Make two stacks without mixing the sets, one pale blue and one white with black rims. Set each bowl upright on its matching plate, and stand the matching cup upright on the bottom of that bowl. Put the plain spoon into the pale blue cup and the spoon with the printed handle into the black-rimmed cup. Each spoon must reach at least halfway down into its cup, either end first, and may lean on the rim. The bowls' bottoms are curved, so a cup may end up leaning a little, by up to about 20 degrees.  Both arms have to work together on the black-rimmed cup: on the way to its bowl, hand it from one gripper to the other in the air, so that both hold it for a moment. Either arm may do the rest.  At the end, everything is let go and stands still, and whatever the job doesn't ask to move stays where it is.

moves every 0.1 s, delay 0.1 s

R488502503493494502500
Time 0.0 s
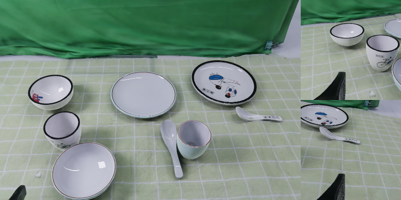C547 R583595291509528596598480497099 L438595291515523596598506483099

R477503507487487503500
R458504512478479504500
R445503516473474504500
R434505519470473503486
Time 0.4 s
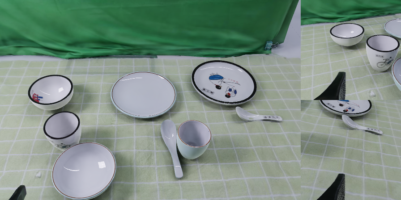C547 R572598294489549587597486521099 L438595291515523596598506483099

R428506520470474501486
R425506521472479500482
R424507522475482499488
R422507523479486500484
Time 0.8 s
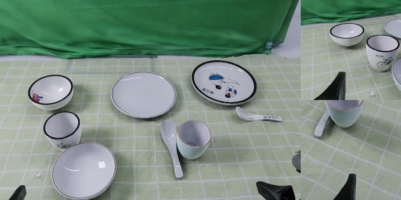C547 R547600301468574559586497550074 L438595291515523596598506483099

R421507522481488501489
R421507522484491502484
R421506521487493503488
R421506521489494504483
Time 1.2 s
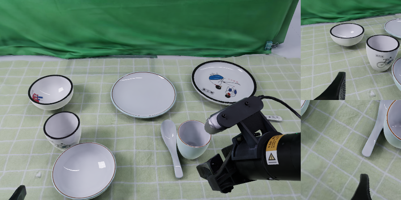C547 R521603308462584539579509560052 L438595291515523596598506483099

R422506521490496505488
R422506521491497506488
R423505521492498507493
R435504517494499506500
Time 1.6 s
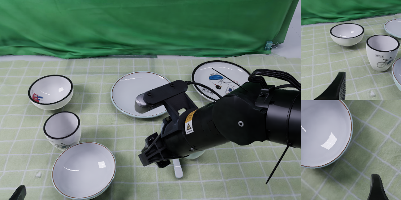C547 R495606316456585528576519562034 L438595291515523596598506483099

R447503513495500506500
R469501507497500504500
R485499503
R495499500
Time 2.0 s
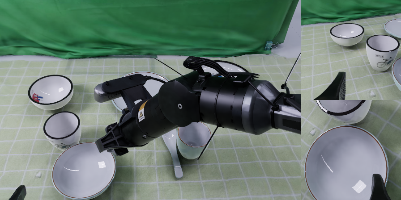C547 R482608319452584525575525561034 L438595291515523596598506483099

R497498500
R497498500
R497498500
R498499499
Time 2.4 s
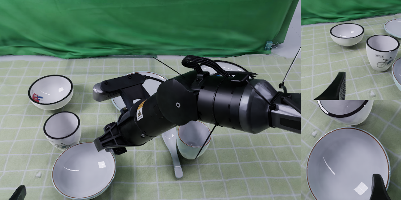C547 R482607319452584525575525561034 L438595291515523596598506483099

hold
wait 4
R497509502
R494518503
R492525504
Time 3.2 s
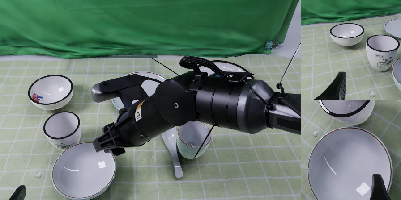C547 R481610319452585523575526561034 L438595291515523596598506483099

R490527506
R491526506
R492525505
R494519504
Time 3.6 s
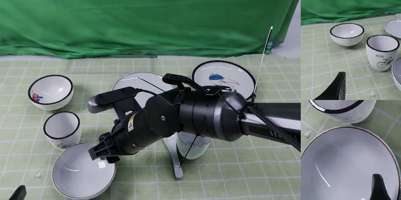C547 R478619320452584523575526560034 L438595291515523596598506483099

R495515503
R498508502502500500465 L500491504496500501500
R499503502502499500465 L501482509493500502500
R500501502502500500482 L502471522488500504489
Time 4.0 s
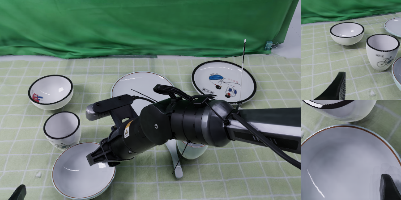C547 R476622320452584523575526560004 L438593292515527595598506483099

R500500502 L504464533484500505489
R501500502 L506467547482499507481
R500500502 L507473556482499507485
R504486501 L509486565482499507480
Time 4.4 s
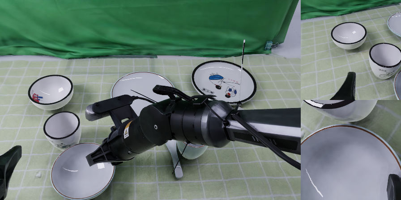C547 R476622320452584524575526561004 L440581305512546588598510482075

R508472499 L511495570482498507486
R516453507501503500496 L512507572483498507482
R521436515501506501496 L512516571484498507487
R528434536501513502496 L512527568485498507483
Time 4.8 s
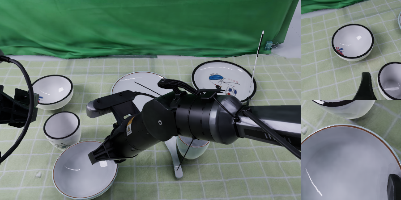C547 R480614320454586523576524560004 L443582330506564576597514481050

R534440552502518503496 L512533566486499507488
R539463564501522503496 L511540561487499507491
R541482569501524502496 L510544557487499507500
R540501571501524501496 L508540544490498506500
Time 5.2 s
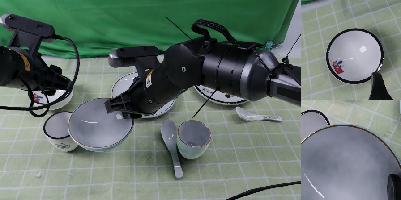C547 R490601339458584534587525543004 L447595351500576565596518479035

R540513570500524501496 L507534533492498505500
R539517569500523501496 L504520518496499503500
R538515569501523502496 L502508508
R533506559502520502496 L501501503
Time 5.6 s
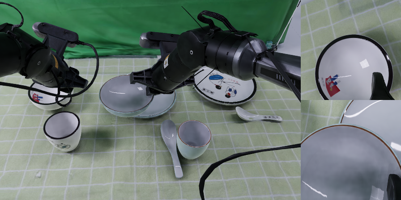C547 R502610362470585542595524519004 L448605359496580559595521478035

R528500549502516502496 L501498502
R517493530502510501496 L501499502
R509489515502505501496
R504487506502503501496
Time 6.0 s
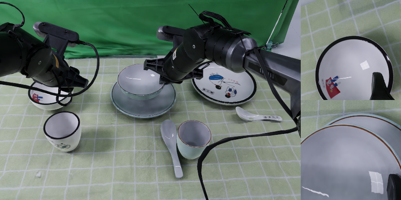C547 R508614373476585546597524507004 L448604359496580560595521478035

R502487504502502502496
R501487504502501502496
R501487504502501502496
R501488504
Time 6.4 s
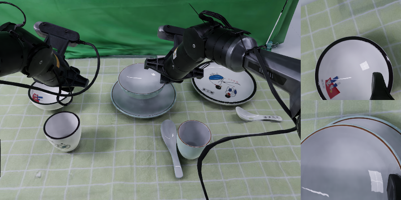C547 R508613373476585547597524506004 L448604359495580560595521479035

R501491503
R502493502
R501495501
R501497500
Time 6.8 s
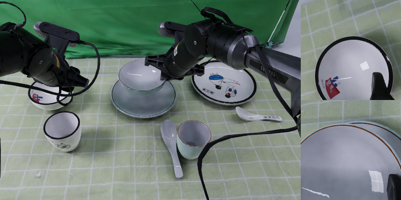C547 R509611374476585548597525506004 L448604359495580560595521479035

hold
hold
hold
hold
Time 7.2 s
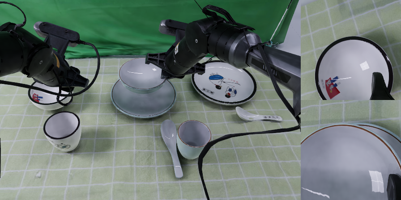C547 R509611374475584548597525506004 L448604359495580560595521479035

hold
R500511499 L500509503
R501521499499500501496 L500518506
R500525500 L500526508
R500526502 L500529510
R499523503 L499528509
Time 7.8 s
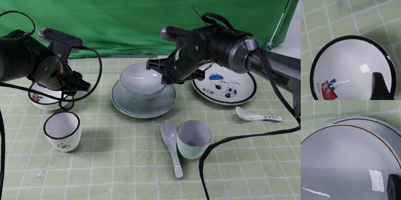C547 R509616373475584547596527504004 L449611361495581559595522478035

R499521502 L499526509
R499514501500499499530 L499520507
R499509501500499499530 L498515505
R499508500500498499520 L498509503501500499465
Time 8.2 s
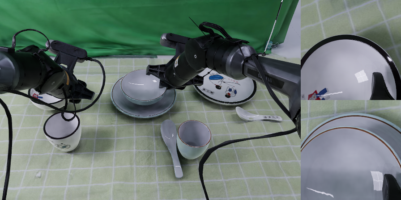C547 R509619374474584548596527504030 L449619364495581559595522478035

R500508499 L498504501500500499465
R503498495 L498502500500500499481
R506487490 L499501500500500499493
R512471482498495497500 L499501500500500499493
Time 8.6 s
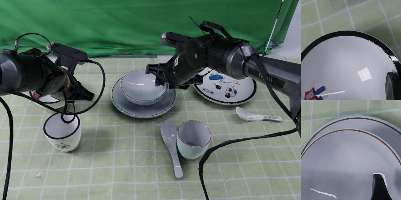C547 R509616374473583549596528505033 L449619364495581559595522478008

R517461476497492496500 L499501500500500499493
R524457470496483494500 L499487500
R527456466496476493500 L500473499
R530457464498468493500 L513459492499506501493
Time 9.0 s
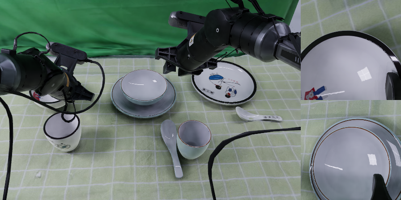C547 R515598367468583545595526519033 L449619363495582557595521478008

R531457462499463494500 L527444488499513502493
R529458463502460497500 L546447481498523503493
R527459464505459499500 L562456474497530503493
R520465470507465501500 L569465469497535502493
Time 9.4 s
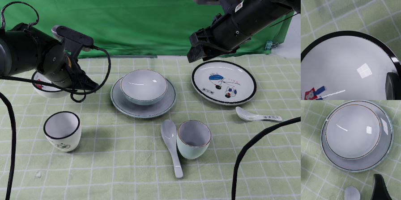C547 R526581357454583533580522555033 L460605358504584554589522459008

R515472475507471501500 L571469467497537502493
R506487484504482500500 L571468467499539500493
R501498490500490500500 L571467466500540499493
R498504495498495500500 L570466466502541497493
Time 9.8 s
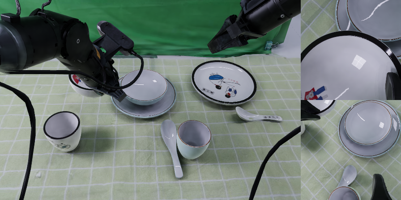C547 R530572352446579528565519573033 L483599348524587542564519425008

R499505496498497500500 L570466465502542496493
R499505497498497499500 L570468466504543494493
R499506497498498499500 L569471466504543493493
R499506497498498499500 L558475470505537493493
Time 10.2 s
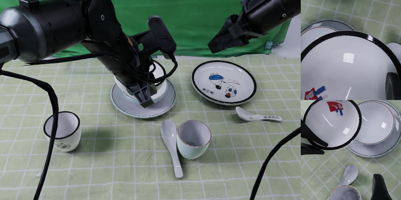C547 R530572352445579527564519574033 L505591338546585527524518404008

R499505499 L548478474505530493493
R499505499 L529483484503518495493
R499504500 L515487492502509496493
R499502500 L506490496501503498493
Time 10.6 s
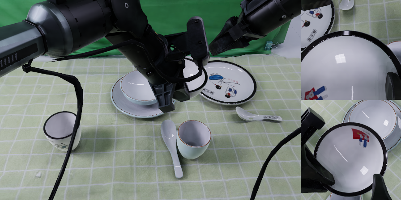C547 R530573352445580525563520575033 L516588332555582516501519402008

L504491497502502498493
L504491498502502498493
L504491498
L503491498
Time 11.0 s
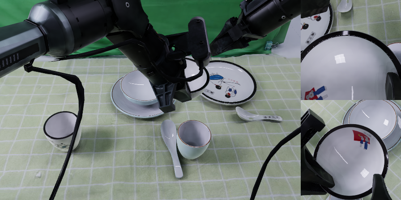C547 R530573352445580525563520575033 L516587332556582516500519402008

L502493498
L502494498
L501495499
L501497499
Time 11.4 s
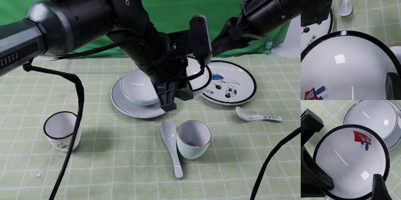C547 R530573352445580525563520575033 L517586332557581516499520402008

hold
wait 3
R496508503
R492516506499499501500
R488522509
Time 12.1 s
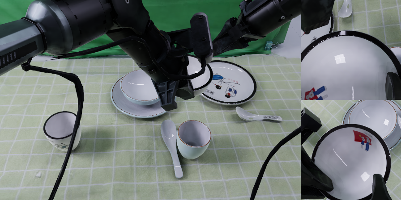C547 R529574352446580525563520575033 L517585332557581516499521402008

R485525510
R483523509
R483520509
R486515508
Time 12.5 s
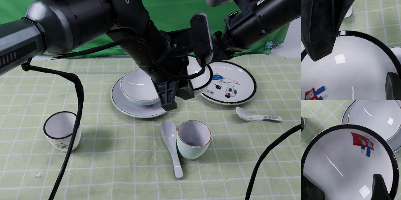C547 R525583354446581523563521575033 L517585332557581516499521402008

R489511506
R494506504501500501467
R496502503501500501467
R497500502501500501482
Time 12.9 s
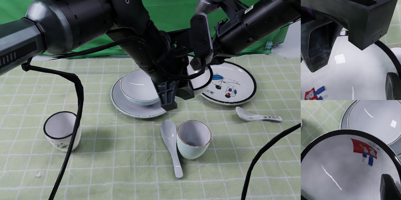C547 R522586355445581523562521575009 L517586332557581516500520402008

R498499502501500501491
R499499502501500501491
R499499502501500501491
R499499502
R499499502
R499499502
R499499501
hold
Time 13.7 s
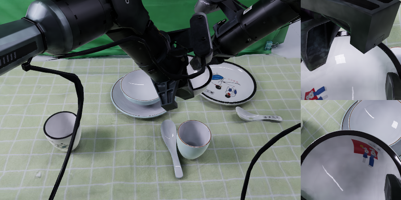C547 R522586355445580523562521575009 L517586332557581517500520402008

hold
hold
L500500499500500500527
L500500499500500500527
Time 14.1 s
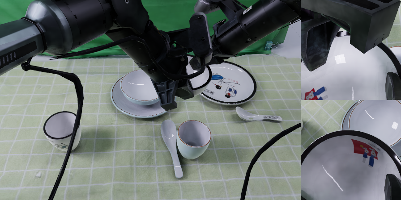C547 R522586356445580523562521576008 L517585332557580517499521402016

R500499500500501500492 L499501500499499500518
R500497499499502500492 L498505502497497501500
R500497499499502500492 L489497500497496501500
R501497499 L480487497498495501500
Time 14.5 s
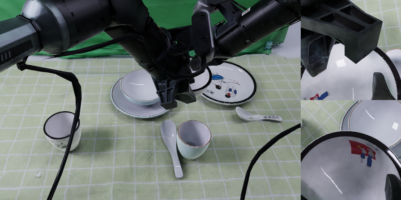C547 R522587356445580523561520576008 L518583331558580517498522403034

R509502508499507500492 L460488494501484504500
R516507517499512499492 L444494493504473506500
R530515530499520498492 L437510496508466505515
R542523540498527498492 L438521501512464502515
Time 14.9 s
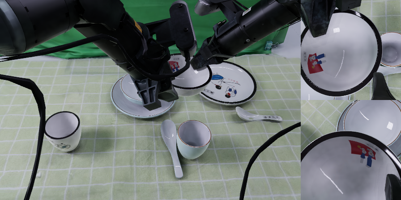C547 R525588359448581527569521569008 L502580328549581532519526405042

R552527546498531498492 L441528501515467497520
R556528546499532498492 L442529500517471493514
R558526544500532499492 L440529499517474487521
R559523543502532500492 L438528498516476483516
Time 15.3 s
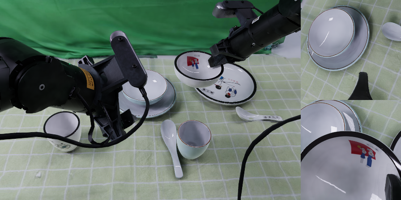C547 R541598373462583541589521541008 L482590325536572560551538423069

R560521540503531500492 L436528498512477477523
R561519538504530500492 L440525498509479475516
R542511525504520500492 L460516497505486480507
R533506520504515500492 L467515495500488478508
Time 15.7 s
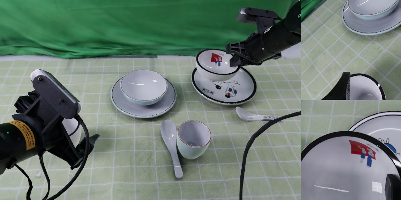C547 R558607384477583551597521510008 L460599324531556576578531446091

R529503517504513500492 L464518493496487475508
R521502513503509500492 L466519493494487474500
R515499509503506500492 L475517492493490477500
R509496507503502499492 L489512494495495486500
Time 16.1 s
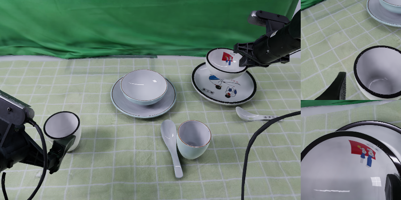C547 R564609387482582554598521501008 L448604323532550580591508459099

R506495506503501499492 L497508496496499492500
R505495505503501499492 L501506496497501497500
R505495505503501499492 L502506497498501498500
R504495504 L502506497
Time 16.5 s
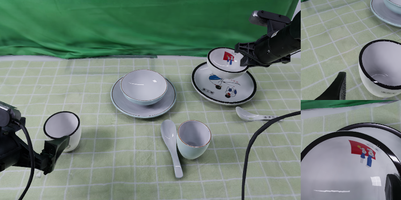C547 R564608387482581556598521501008 L448604323534550580592502460099

R504497503 L502505497
R502498502 L501504498
L500503499
L500502499
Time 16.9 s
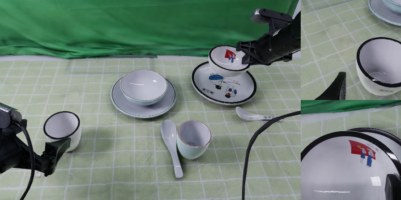C547 R565608388483580557598520501008 L448605322535550579591501460099

hold
hold
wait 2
R500510499498500499492 L501505504
R501520498496499499492 L503511508
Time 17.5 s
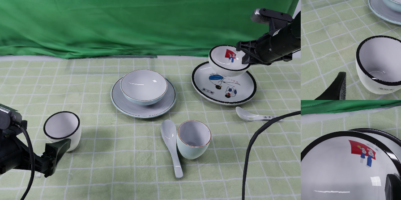C547 R565608388483581557598520500008 L448606322535550579591500460099

R501527498496499499492 L505517512
R500529498497499499492 L507520514
R500524498 L507523516
R499520498 L508523518
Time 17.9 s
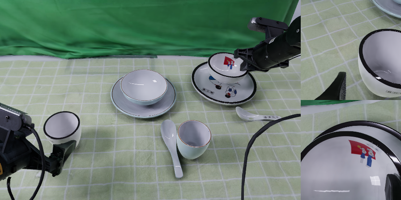C547 R566615388484582555598519500008 L449614326535552578592499460099

R498513498499499500526 L508521518
R498507497499499500526 L508519519
R497505496499499500518 L507514517
R497507495 L506509514
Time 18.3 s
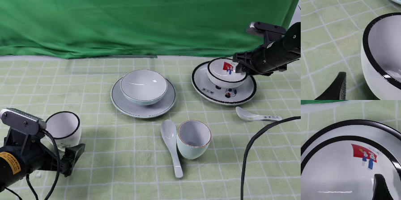C547 R566617389485581556598519500033 L451623330534552578592499460099

R498495488497498500500 L504502509503500500460
R499484481497498500500 L503498506502500500460
R493471468496492499500 L503496504502501500464
R487464457495486497500 L503497504502501500481
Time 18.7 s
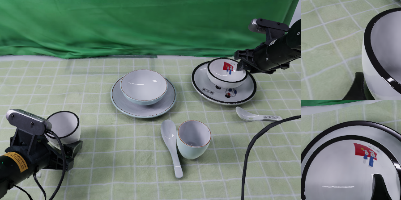C547 R566610386484581557598519501033 L452624332534552579592499461068

R473470446494476495509 L503497504502501500481
R462479439493468494509 L502497503501501500481
R452487436494461494517 L504483502
R446490434495457494513 L505469501501502499490
